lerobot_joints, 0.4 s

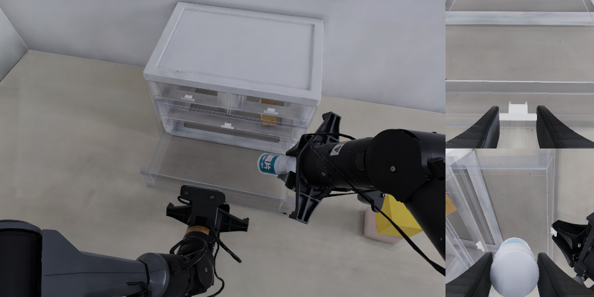R joints 14 89 -71 18 50 110, 345 -108 214, 36 37 -86, -93 18 -31, 35. L joints -64 122 -53 -84 -46 35, 331 26 41, 81 2 -59, 2 -100 -1, 29. Camera 104 -43 634, 51 11 -85, 21 -98 0
{"right_j1.pos": 14.1, "right_j2.pos": 89.1, "right_j3.pos": -71.5, "right_j4.pos": 17.6, "right_j5.pos": 49.5, "right_j6.pos": 109.8, "right_grip.pos": 35, "left_j1.pos": -64.2, "left_j2.pos": 121.8, "left_j3.pos": -53.2, "left_j4.pos": -83.8, "left_j5.pos": -45.9, "left_j6.pos": 34.7, "left_grip.pos": 29}

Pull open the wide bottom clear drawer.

{"right_j1.pos": 14.1, "right_j2.pos": 89.1, "right_j3.pos": -71.5, "right_j4.pos": 17.6, "right_j5.pos": 49.5, "right_j6.pos": 109.8, "right_grip.pos": 0, "left_j1.pos": -64.9, "left_j2.pos": 121.1, "left_j3.pos": -52.4, "left_j4.pos": -84.5, "left_j5.pos": -46.2, "left_j6.pos": 34.9, "left_grip.pos": 49}
